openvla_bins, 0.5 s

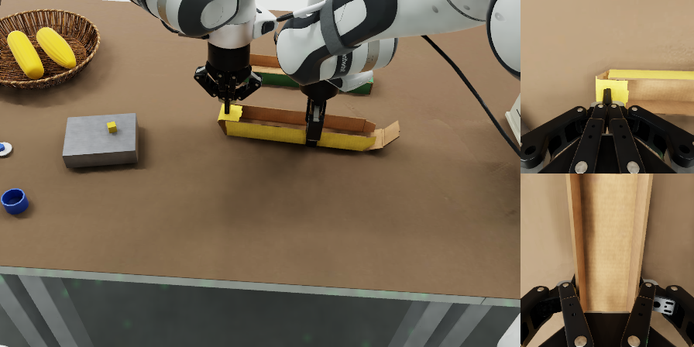R 103 -81 1029, -5 67 74, -12 73 -67, 56. L -64 -131 1009, -6 64 76, 99 13 -3, 0. Camera 721, 4 -66 -75

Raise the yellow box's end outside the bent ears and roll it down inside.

128 128 128 128 128 128 162 131 110 112 132 129 125 0
